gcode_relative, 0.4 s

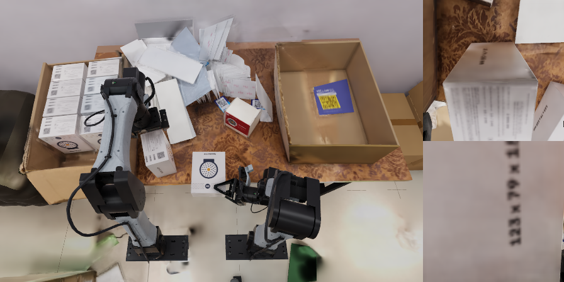R 189 -56 41, 21 94 -27, -5 -27 -96, 97. L 363 185 190, 4 -1 -100, 26 -96 3, 98. Camera 15 -30 881, 41 1 -91, -1 -100 -1

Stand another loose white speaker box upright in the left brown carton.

T1 G91 G1 X-4.5 Y9.1 Z8.9 A0.4 B2.0 C1.7 S97.9
T2 G91 G1 X-1.8 Y0.4 Z-20.0 A0.1 B-0.3 C-0.2 S98.1
